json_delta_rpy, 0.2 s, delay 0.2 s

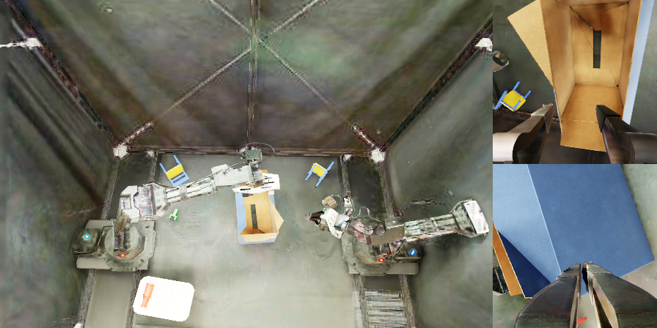R 77 -208 192, 42 74 -53, -22 -48 -85, 0. L 147 -34 242, 16 -20 -97, -4 98 -21, 49. Camera -234 23 1239, 44 -1 -90, 2 -100 1

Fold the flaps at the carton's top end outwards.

{"left": {"position": {"x": -8.9, "y": 12.5, "z": 0.5}, "rotation": {"roll": 6.2, "pitch": -3.5, "yaw": 0.3}, "grip": 0.96}}
